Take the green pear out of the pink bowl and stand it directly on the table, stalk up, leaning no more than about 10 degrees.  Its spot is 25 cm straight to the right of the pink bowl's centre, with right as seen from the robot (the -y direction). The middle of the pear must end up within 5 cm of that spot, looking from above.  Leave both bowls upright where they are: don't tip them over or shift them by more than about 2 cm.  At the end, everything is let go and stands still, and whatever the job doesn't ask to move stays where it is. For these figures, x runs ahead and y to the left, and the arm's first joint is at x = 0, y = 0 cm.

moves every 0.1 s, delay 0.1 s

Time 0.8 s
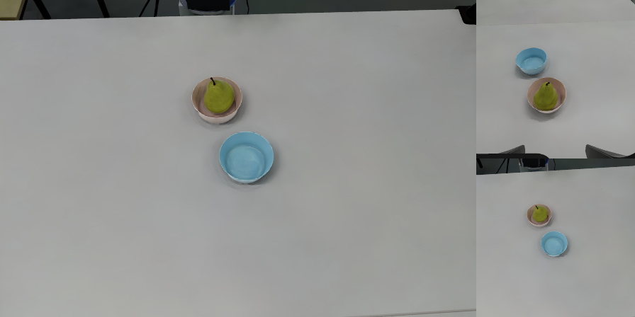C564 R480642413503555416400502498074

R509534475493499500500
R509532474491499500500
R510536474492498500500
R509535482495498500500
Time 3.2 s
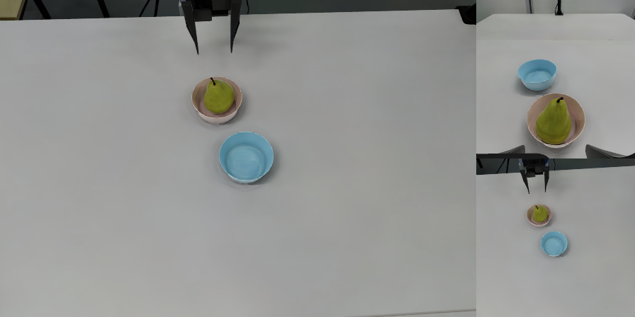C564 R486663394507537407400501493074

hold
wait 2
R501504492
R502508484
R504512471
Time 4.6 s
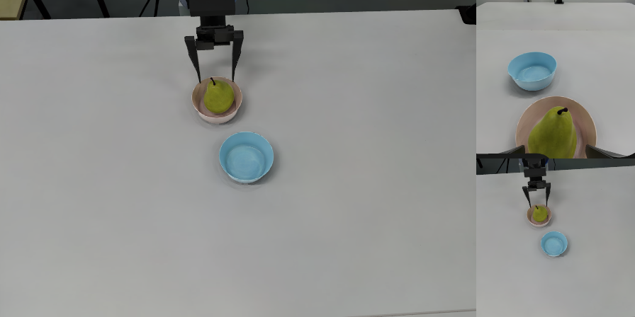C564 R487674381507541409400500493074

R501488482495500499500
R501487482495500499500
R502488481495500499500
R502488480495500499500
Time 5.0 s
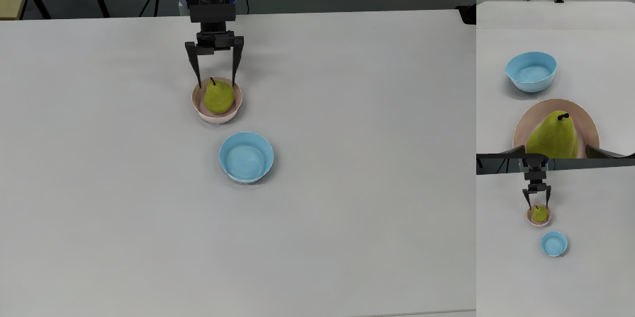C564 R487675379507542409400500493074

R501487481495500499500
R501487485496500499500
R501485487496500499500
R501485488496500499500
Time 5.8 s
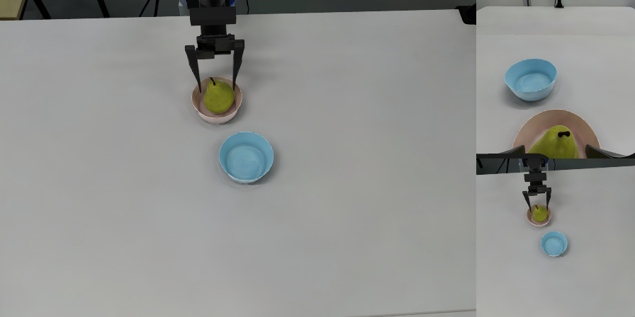C564 R488673375507539408400500493074

R500498498
hold
hold
hold
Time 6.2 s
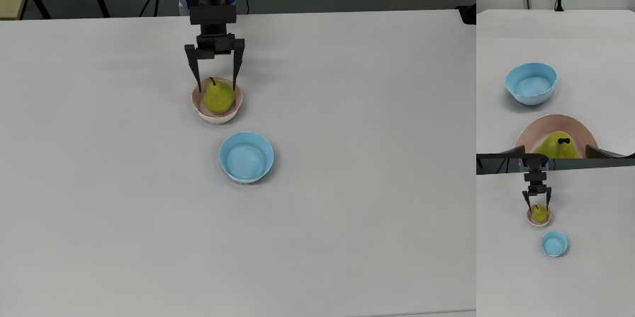C564 R488672374507538408400500493074

hold
R500499500500500500460
R499499500500500500460
R499499500500500500460
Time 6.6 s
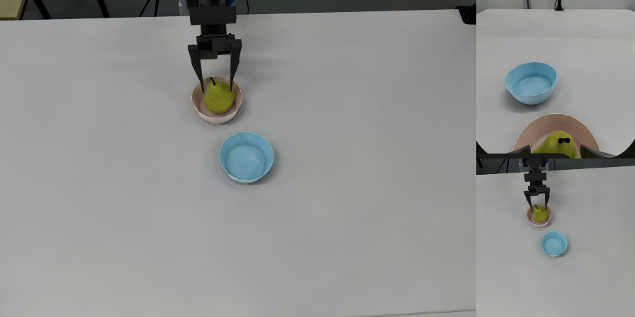C564 R488672374507538408400500493052

R499500500500500500460
R499500500500500500460
R500500500500500500460
R500500500500500500460
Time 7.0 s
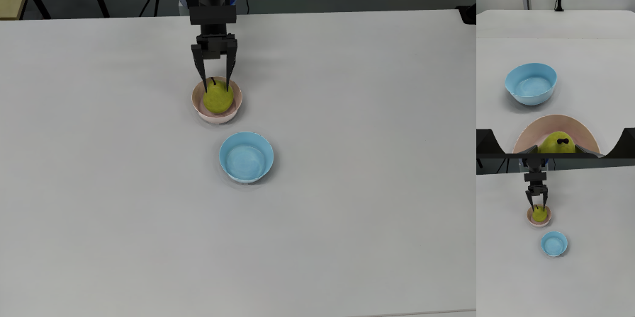C564 R488672374507538408400500493043

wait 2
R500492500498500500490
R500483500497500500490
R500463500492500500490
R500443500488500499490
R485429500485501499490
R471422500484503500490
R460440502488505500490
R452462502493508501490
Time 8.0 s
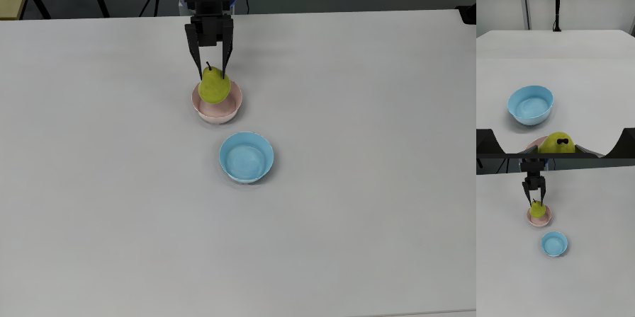C564 R484657373505527404400501495043

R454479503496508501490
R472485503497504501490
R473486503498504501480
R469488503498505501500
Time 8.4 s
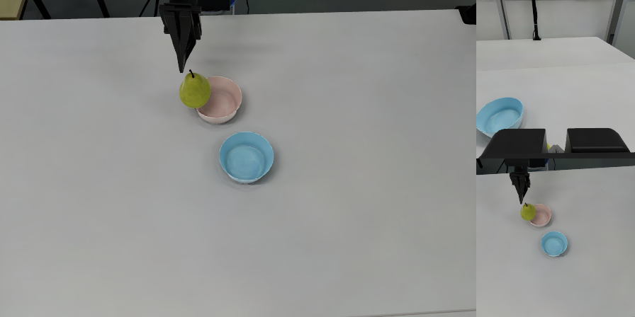C564 R469653373494524403400501506000

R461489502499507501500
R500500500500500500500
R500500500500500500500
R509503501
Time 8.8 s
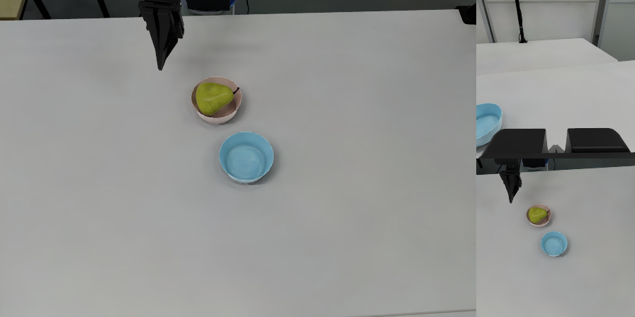C564 R459652373488523403401501513000

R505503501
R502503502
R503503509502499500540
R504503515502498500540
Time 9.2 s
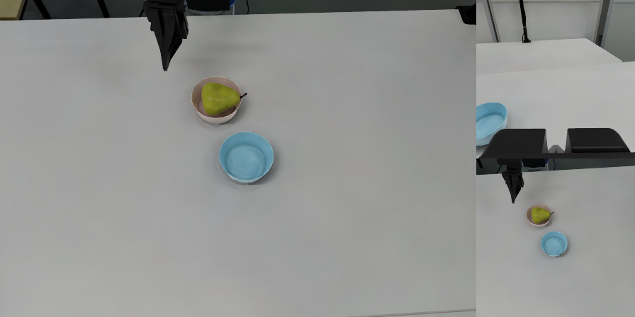C564 R461652373489523403401501511004

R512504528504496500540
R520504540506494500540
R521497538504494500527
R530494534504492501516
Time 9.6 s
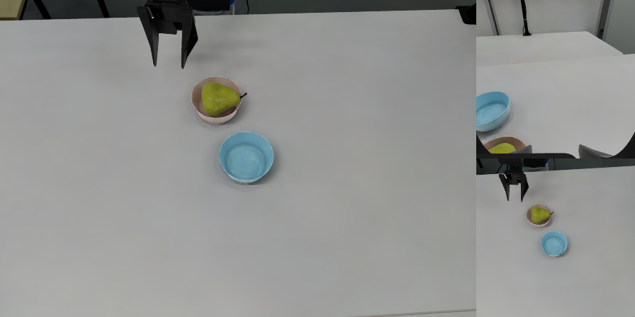C564 R463655379490527404401501510066

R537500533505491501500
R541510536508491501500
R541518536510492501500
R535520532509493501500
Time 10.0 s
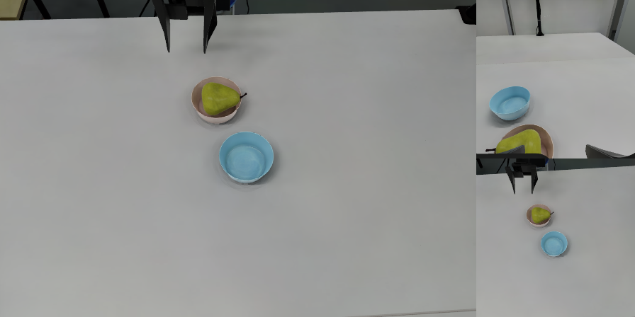C564 R474652386498527404400501502074

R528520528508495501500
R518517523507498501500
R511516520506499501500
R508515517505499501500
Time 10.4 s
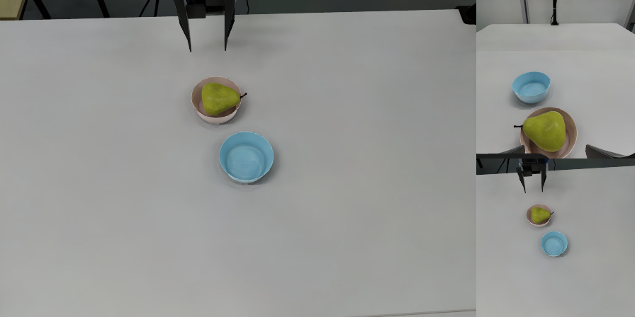C564 R483657391505533406400501495074

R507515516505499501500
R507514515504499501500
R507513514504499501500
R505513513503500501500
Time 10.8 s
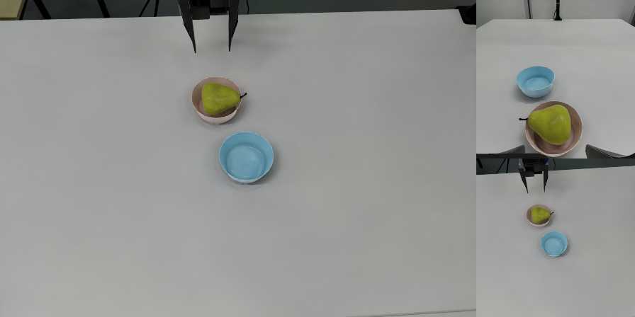C564 R485660392507535407400501493074

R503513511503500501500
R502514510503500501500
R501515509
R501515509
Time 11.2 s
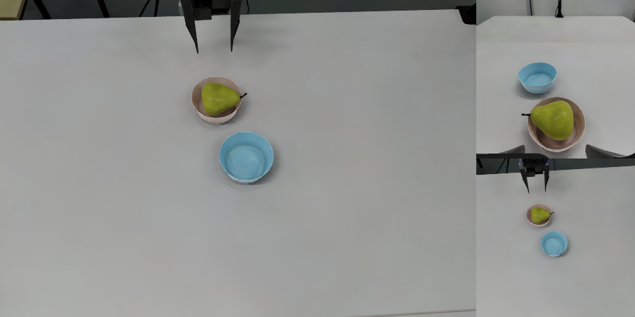C564 R486661393507536407400501492074

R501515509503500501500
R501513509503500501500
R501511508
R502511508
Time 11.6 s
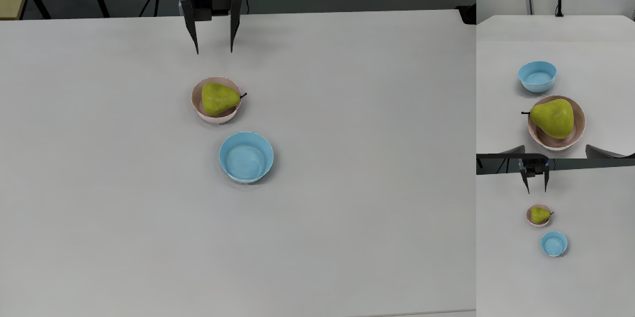C564 R486662393507536407400501492074

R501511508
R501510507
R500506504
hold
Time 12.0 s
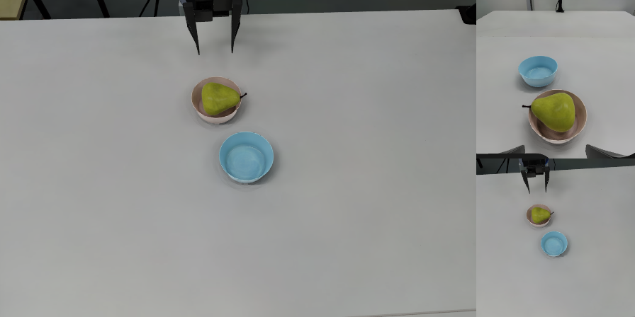C564 R487665395507538408400500492074

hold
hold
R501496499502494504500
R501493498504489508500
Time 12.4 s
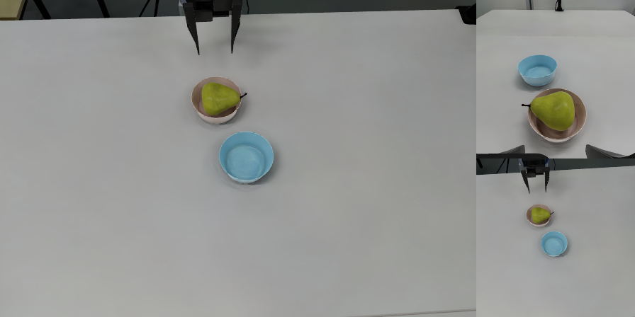C564 R487665395507539408400500492074

R501489497507484512500
R502484495508480514500
R502482494508478515500
R502486497510478515500
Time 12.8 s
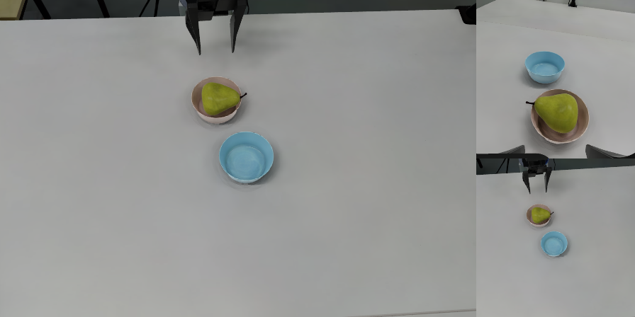C564 R487662394514544411403490480074

R503492500512477516500
R503496500513477516500
R502500501514477516500
R502503502515478516500
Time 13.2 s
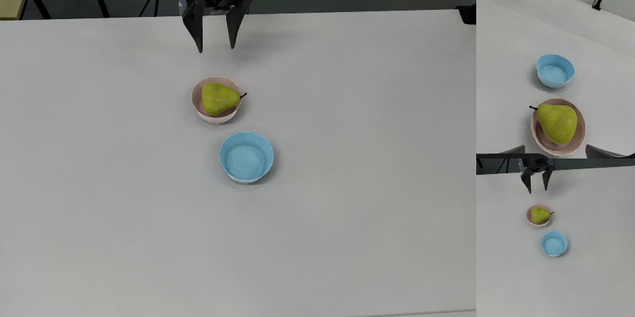C564 R488656390523551417411476461074

R501503502514478515500
R501501501514478515500
R501501501514478515500
R501501500514478515500
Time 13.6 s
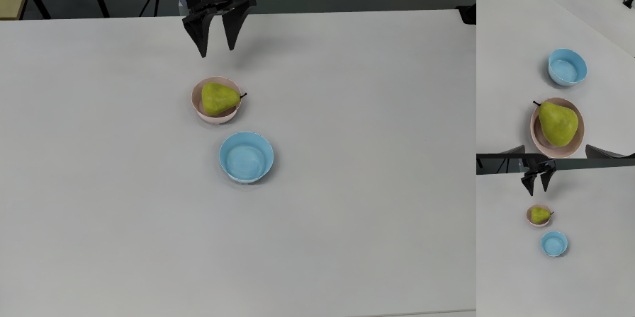C564 R488655387528563428425468443074

R501502501513478515500
R501504502514478515500
R501505503514478515500
R502504503514477515500
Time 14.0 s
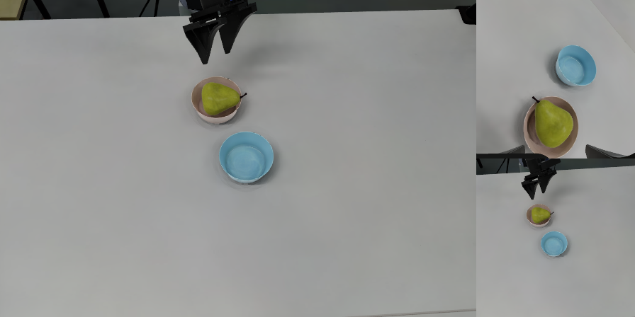C564 R487654382529574439442463428074

R503505504514477515500
R504504504514477515500
R502505504514478515500
R500506505514479515500
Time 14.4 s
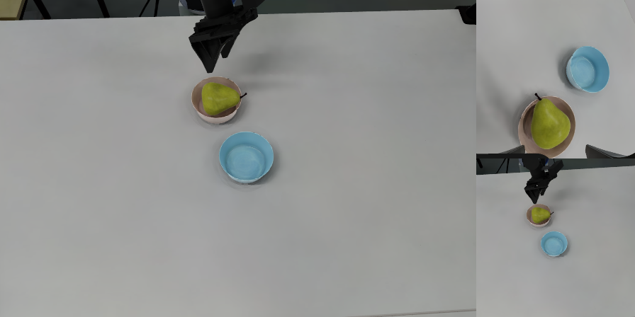C564 R488655378529583452464463415074

R497506509511485512500
R496506510511486511500
R496505510511486511500
R497502504509486511500
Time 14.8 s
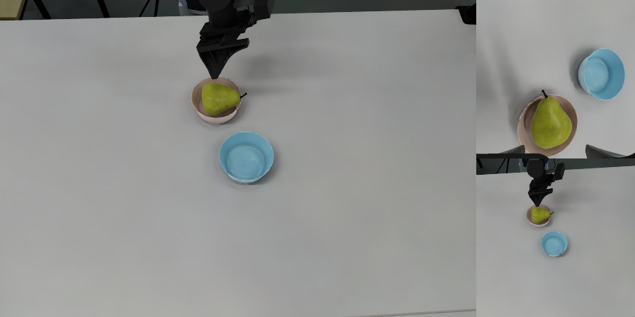C564 R489656377526589463481467407074

R498503504509486512500
R498505506510485512500
R497504507510487510500
R496504511509491507500
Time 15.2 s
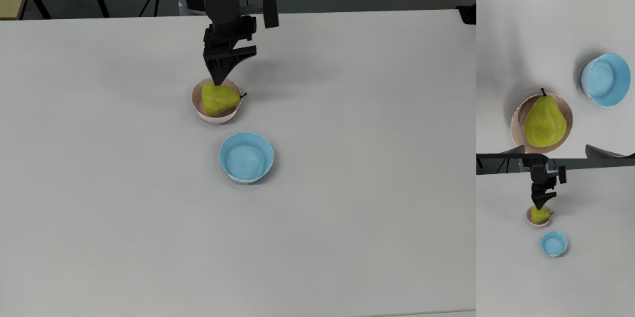C564 R489657373521593470497470405074

R495503515508495505500
R495501515506498503500
R497499510504498502500
R498498508503499501500
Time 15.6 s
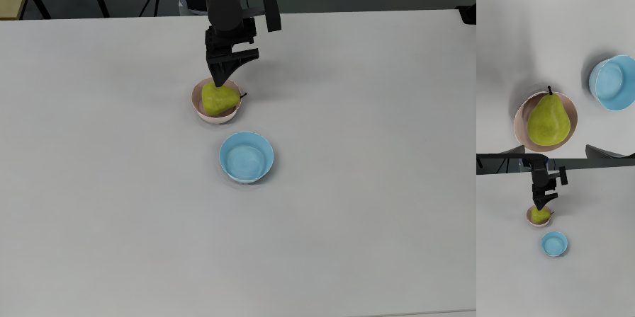C564 R489658374519595475503474403074

R499498507
R499497504
R500496500
R500496498
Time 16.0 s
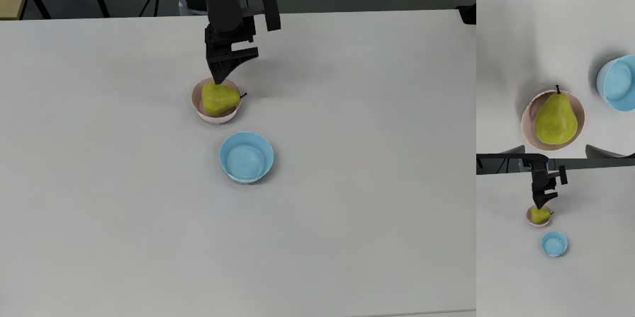C564 R488659377518596479504478403074

R500496498
R500498498
hold
hold
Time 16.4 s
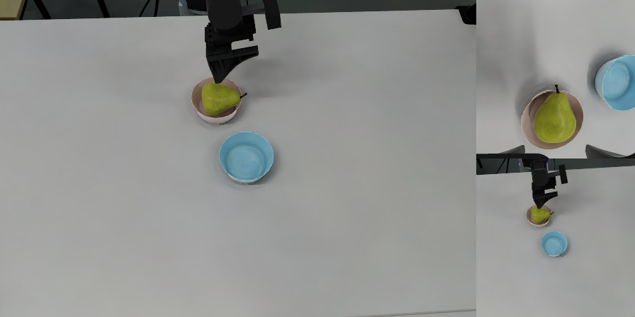C564 R488658377518596478504477403074

R501504498
R502509497501500500500
R504517495
R506525493502500500500
R507532492
R508538491504500500500
R507538492504501500500
R506535492503501500500
